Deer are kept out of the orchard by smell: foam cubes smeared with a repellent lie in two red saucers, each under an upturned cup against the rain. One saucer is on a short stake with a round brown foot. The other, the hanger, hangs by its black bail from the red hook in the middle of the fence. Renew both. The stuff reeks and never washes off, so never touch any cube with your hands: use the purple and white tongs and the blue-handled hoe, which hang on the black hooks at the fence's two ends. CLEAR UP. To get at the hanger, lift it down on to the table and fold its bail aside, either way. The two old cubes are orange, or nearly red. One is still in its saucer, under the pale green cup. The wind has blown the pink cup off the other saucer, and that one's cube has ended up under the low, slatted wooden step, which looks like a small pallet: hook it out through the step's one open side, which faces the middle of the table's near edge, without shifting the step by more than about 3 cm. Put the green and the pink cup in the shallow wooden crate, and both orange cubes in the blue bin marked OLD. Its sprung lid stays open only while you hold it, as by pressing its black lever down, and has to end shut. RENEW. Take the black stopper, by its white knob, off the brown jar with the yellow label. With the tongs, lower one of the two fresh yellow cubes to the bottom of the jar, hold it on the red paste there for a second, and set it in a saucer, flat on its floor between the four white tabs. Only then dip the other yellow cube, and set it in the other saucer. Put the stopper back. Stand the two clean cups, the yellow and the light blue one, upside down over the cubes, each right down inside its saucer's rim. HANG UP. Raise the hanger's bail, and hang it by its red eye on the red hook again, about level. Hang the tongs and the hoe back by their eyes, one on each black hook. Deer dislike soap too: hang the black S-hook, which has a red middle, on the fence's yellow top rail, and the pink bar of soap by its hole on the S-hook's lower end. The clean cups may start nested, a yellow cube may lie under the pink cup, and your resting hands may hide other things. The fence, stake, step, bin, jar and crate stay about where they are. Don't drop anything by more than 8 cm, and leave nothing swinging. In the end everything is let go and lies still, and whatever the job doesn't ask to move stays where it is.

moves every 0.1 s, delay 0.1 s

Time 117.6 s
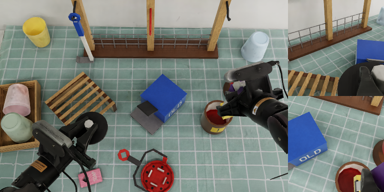C565 R550663329485577562595495530030 L464666310555527579582499443021

R493504504503497502500
R495498503502499502500
R495496503502499502500
R496496502502500503500
R496496502502500503500
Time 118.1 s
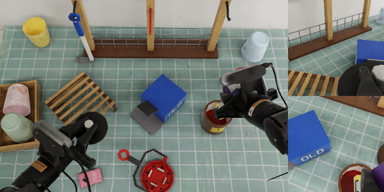C565 R549666330483576562594494533030 L464666310555527579582499443021

R497496502
R498497501
hold
hold
hold
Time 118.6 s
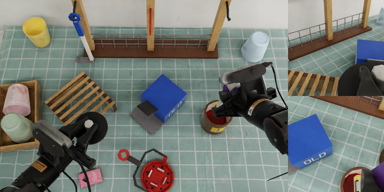C565 R548665330482575563594496533030 L464666310555527579582499443021

R500508500
R500518500
R500530500
R500536500
R500539501
R500540501
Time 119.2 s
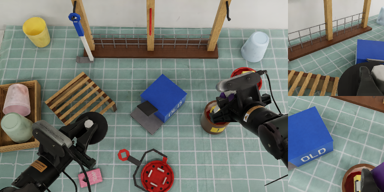C565 R548674330481575563594496533030 L464666310555527579582499443021

R500532501
R501525501
R501518502
R501515501
R501510501
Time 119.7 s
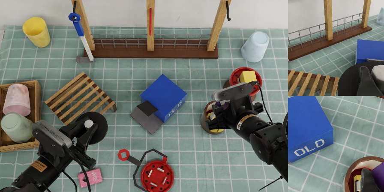C565 R547685330481575564594496533030 L464666310555527579582499443021

R502506500
R502505500
R502505499
R502505499
R502505499
R502504499
R501504498
R501504498
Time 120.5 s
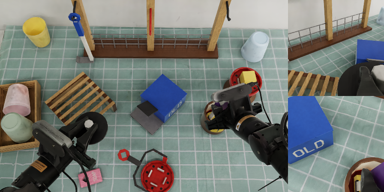C565 R547686330480574564594497533030 L464666310555527579582499443021

R501503499
R501503499
R501503498
R500503498
R500503498
R501502499
R501502499
R501502499
R501502499
R500502499
R501502499
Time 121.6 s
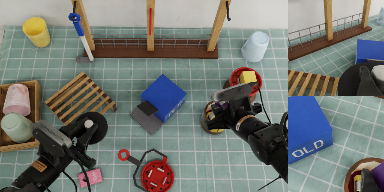C565 R547686331481574565594496533030 L464666310555527579582499443021

R501501499
R500501499
R501501499
R501501499
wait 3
R500491499
R501482499
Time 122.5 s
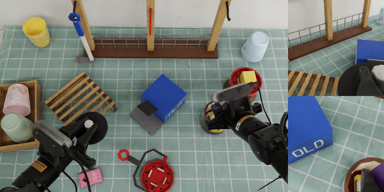C565 R547686331481574564594496533030 L464666310555527579582499443021

R500468499
R499455501
R498444504503501502500
R496437506506500503500
R493435500507499504500
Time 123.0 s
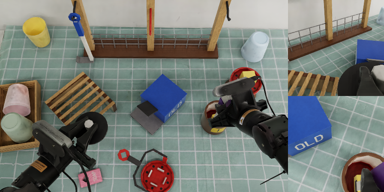C565 R549679329484580558594495533030 L464666310555527579582499443021

R489433494507497504500
R476452473507489505500
R463472453506482506500
R456491442506476506500
R454502439505473506500
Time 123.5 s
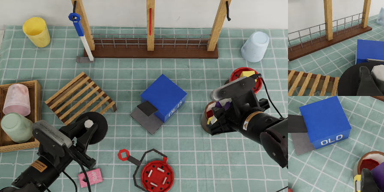C565 R541667318475579556588495546030 L464666310555527579582499443021

R454508438505471507500
R453508440505470507500
R455506445506470508500
R456504448506471508500
R463498461506477509500
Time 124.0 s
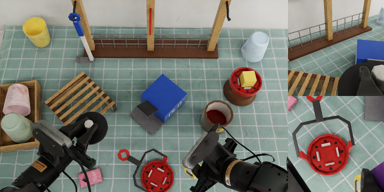C565 R523678291455582537560497580030 L464666310555527579582499443021

R470493471506483509500
R478487487505491510500
R484484496504496509500
R487483502503499509500
R488483503503500509500
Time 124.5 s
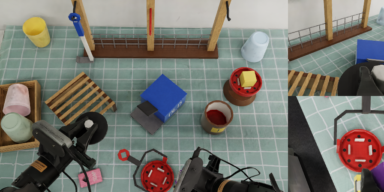C565 R517682282448580530544495590030 L464666310555527579582499443021

R489482503503500509500
R489483503502500508500
R491485502502500507500
R493487501502500505500
R495490501501500504500
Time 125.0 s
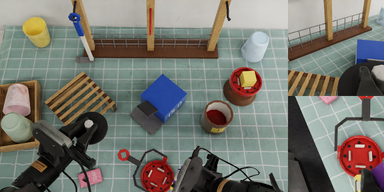C565 R515680282445578531544495590030 L464666310555527579582499443021

R498493501
R499496501
hold
hold
hold
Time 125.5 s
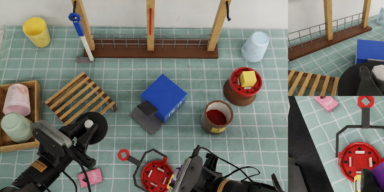C565 R514678282443576531544496590030 L464666310555527579582499443021

hold
R492503505
R483505509
R472508514
R466512517499501500500
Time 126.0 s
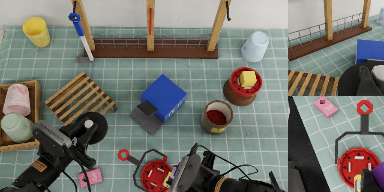C565 R511677284441574532543495590030 L464666310555527579582499443021

R474518514
R483524509
R493523504
R499524501
R502519499
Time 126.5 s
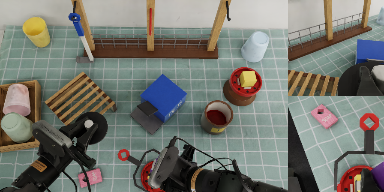C565 R502683289441574532544496590030 L464666310555527579582499443021

R503514499
R503511500
R503510499
R503510499
R503510499
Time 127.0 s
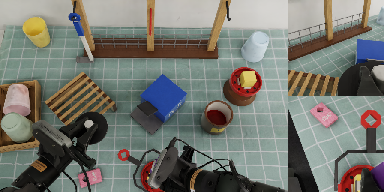C565 R502685289441574532544497590030 L464666310555527579582499443021

R502509499
R502506500
R501503500
hold
hold
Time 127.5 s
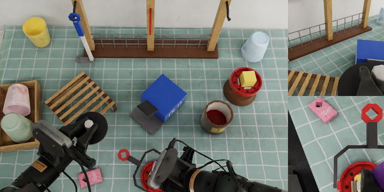C565 R502687289442575532544497590030 L464666310555527579582499443021

R500501500500500500514
R500500500500500500511
R500500500500500500505
hold
hold
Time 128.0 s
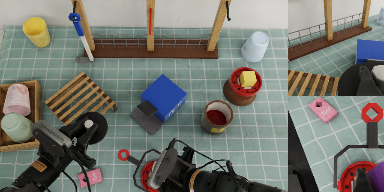C565 R502687289442575531544497590041 L464666310555527579582499443021

hold
L509500502499501500490
L517501504499503500490
R501490500 L533500510499504500490
R501480500 L547501515499504500490
R507463501499502500500 L561501519500505500490
R512447502498505502500 L568501522502505499490
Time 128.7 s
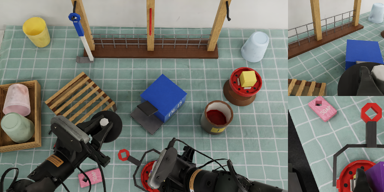C565 R503685289443576531544496590041 L475668313559530575579499439021

R535450511497513502500 L574501522503507498490
R556460520497520502500 L578503521503508498490
R571475528498526501500 L580502520503510497490
R575485531499529501500 L580503520503511497490
R572490531500530500500 L580504519503512497490
